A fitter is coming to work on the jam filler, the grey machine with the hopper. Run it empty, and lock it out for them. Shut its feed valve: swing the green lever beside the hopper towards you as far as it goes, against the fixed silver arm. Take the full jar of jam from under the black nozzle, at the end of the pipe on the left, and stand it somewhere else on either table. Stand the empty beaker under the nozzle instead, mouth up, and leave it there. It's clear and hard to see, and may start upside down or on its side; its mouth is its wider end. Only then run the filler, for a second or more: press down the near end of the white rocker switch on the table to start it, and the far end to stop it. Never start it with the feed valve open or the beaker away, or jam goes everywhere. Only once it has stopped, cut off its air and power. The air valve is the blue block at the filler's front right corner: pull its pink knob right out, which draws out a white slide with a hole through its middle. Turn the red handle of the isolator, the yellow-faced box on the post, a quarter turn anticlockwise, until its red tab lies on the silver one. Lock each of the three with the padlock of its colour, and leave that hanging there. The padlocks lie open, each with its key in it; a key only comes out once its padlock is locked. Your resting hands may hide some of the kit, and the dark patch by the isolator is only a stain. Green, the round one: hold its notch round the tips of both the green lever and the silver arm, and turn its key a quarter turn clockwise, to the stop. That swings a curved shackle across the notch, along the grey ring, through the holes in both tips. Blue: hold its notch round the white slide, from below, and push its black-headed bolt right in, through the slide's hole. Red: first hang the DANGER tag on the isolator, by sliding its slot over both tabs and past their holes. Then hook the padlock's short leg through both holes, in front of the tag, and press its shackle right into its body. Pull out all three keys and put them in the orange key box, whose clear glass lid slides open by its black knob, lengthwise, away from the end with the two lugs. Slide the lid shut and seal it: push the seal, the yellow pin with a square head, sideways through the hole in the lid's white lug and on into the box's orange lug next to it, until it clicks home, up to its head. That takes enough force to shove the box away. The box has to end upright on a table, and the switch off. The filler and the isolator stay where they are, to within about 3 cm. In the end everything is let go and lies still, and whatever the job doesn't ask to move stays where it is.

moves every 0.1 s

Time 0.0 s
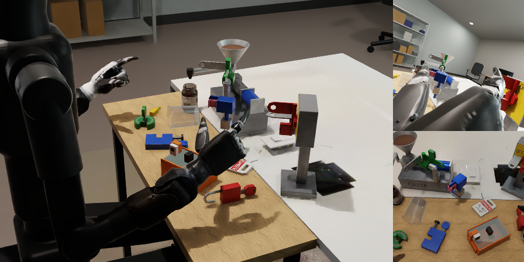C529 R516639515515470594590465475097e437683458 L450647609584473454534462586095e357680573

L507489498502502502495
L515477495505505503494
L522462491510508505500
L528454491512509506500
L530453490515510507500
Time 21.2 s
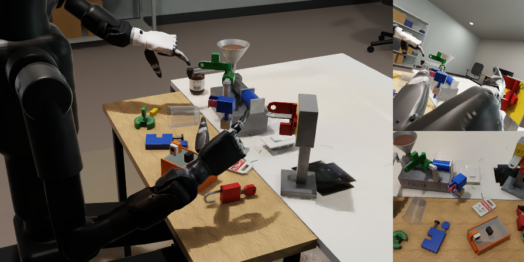C529 R516639515515470594590465475097e437683458 L482654628541591502590460483088e389595644

L497498482511515503500e500498500
L498500484511515502500e501500500
L499501486510514502500
L498505486510515504500
L500504485511516503500
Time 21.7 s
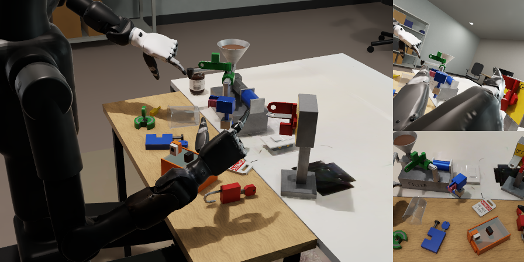C529 R516639515515470594590465475097e437683458 L480656620538592509583471452088e391594644

L502504486510516502500
L502506486509516503500
L503508486509516502500
L504509486509517502500
L504512486508517503500
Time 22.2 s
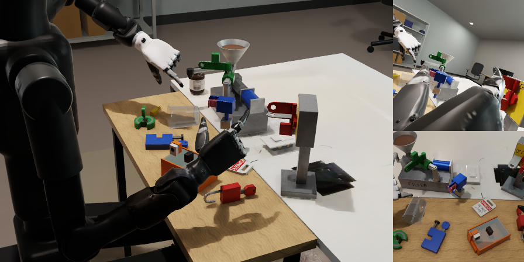C529 R516639515515470594590465475097e437683458 L480660613537592513565484426088e399593643

L506513487508517503500
L507516487507517502500
L507517487507518502500
L504511492504510502500
L505510494502508502500
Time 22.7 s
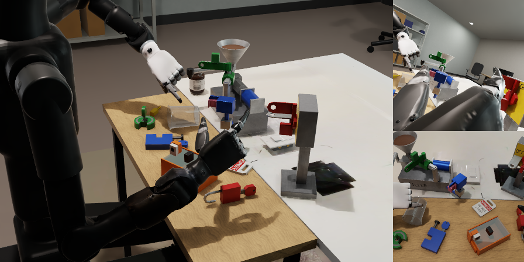C529 R516639515515470594590465475097e437683458 L483667607537592512544494410088e409595640

L505511496503509501500e521496492
L505513496503509501500e523494491
L505509496503508501500
L505504499503504500500
L503503499502504500500
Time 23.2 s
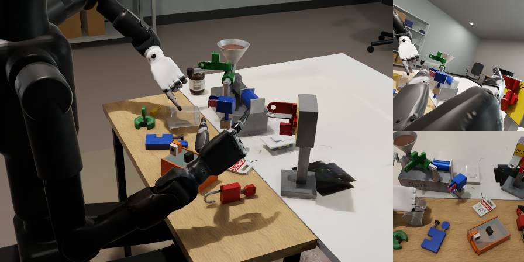C529 R516639515515470594590465475097e437683458 L484672605536593510533498406088e417594638

L503505500502505500500
L503506499501505501500e516494492
L502507498501505501500e518493491
L505506499503505500500
L505502500502503500500
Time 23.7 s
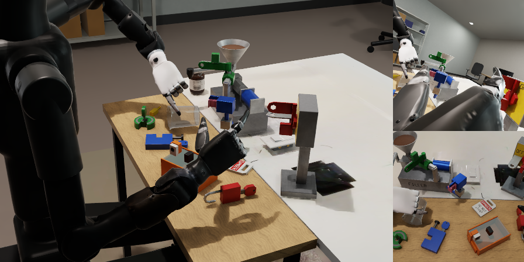C529 R516639515515470594590465475097e437683458 L484675604536593509526499403088e422593635

L503500501
L501499501
hold
hold
L501499502
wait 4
L504508501
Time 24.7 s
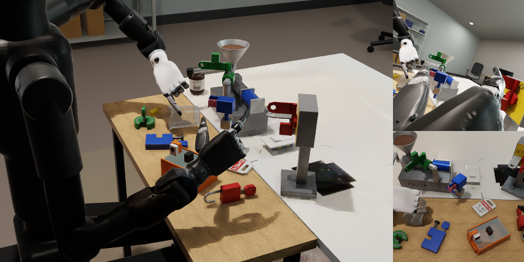C529 R516639515515470594590465475097e437683458 L485675604537593510525500403088e423594635

L507515501
L506516500499500500500
L504515500
L503513501
L502511500e509504495
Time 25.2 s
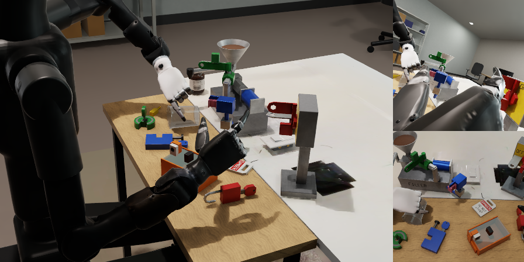C529 R516639515515470594590465475097e437683458 L488681605537593509525500403088e426598633

L501507499e508500495
L501506500
L504504500
L505506500
L504507499
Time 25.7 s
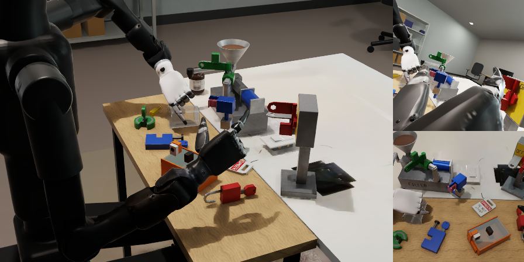C529 R516639515515470594590465475097e437683458 L489684606537592510524501403088e429599632

L501505499499499500460
L500502499499499500460
L500501499499499500460
L500501499499499500460
L500501499499499500460
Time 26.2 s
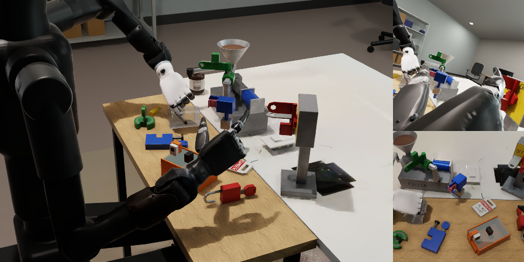C529 R516639515515470594590465475097e437683458 L489685606537593510524501403067e429600631

L500500499499499500460
hold
hold
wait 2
L500489501
L499478501
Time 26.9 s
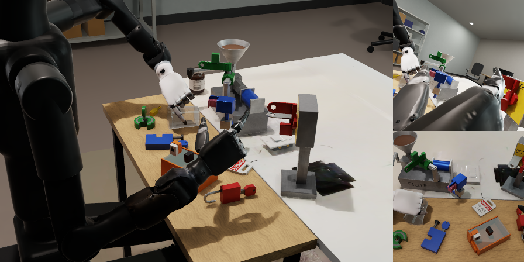C529 R516639515515470594590465475097e437683458 L489684605536593509525499403068e428600632

L497475502498497499490
L496477504495493498490
L489483505491490499490
L484485506489488500490
L483485507488487500490e475494512
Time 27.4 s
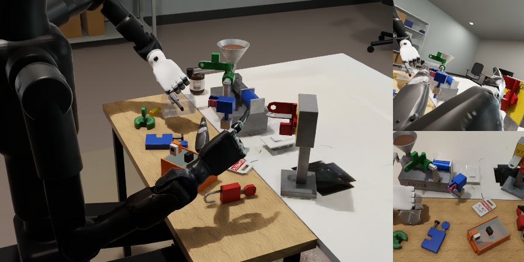C529 R516639515515470594590465475097e437683458 L485674606536593501539486409068e420595636

L483488508487487501490
L485489508487488501490
L486490509486487501490
L487491509486487501490
L487493509486488501490
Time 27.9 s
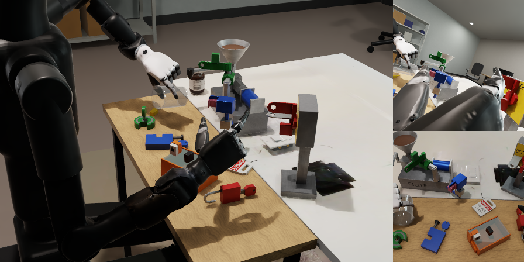C529 R516639515515470594590465475097e437683458 L478669609536592487559466427068e408595641

L489495510486488501490
L491497511486487502490
L491498511486488502490
L491498510486489502490
L493500511486488502490
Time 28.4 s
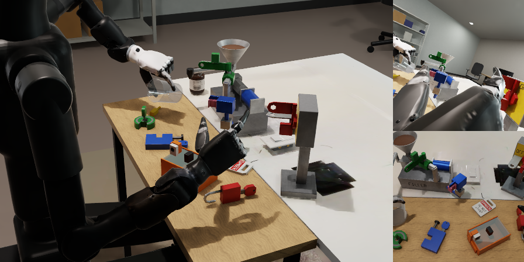C529 R516639515515470594590465475097e437683458 L475667614539588472574452452068e401598643

L494501512486488502490
L495502512485489502490
L496503513485489502490
L498504513486489502490
L498505512486489502490
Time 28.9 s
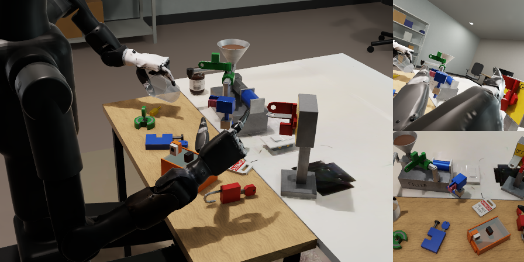C529 R516639515515470594590465475097e437683458 L474667621543580458583446483068e397603644

L500505512485489503490e490516501
L501506512485489503490e490517501
L500507513486488503490
L499508513486489504490
L500507513485490504490
